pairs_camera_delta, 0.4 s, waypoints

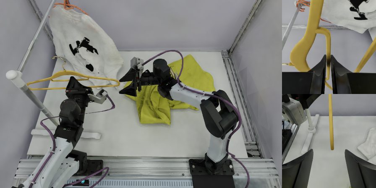R -88 -39 862, -100 6 1, -5 -83 56, 61. L -288 -61 817, -3 -87 49, 1 49 87, 6. Camera 969, -1 -51 -86

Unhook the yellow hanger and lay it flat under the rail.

R: position x=-20 y=-9 z=-7 rotation rx=+1.8 ry=-0.4 rz=+0.9 grip=-1 | L: position x=+0 y=+1 z=+1 rotation rx=+0.0 ry=+0.1 rz=-0.1 grip=-6
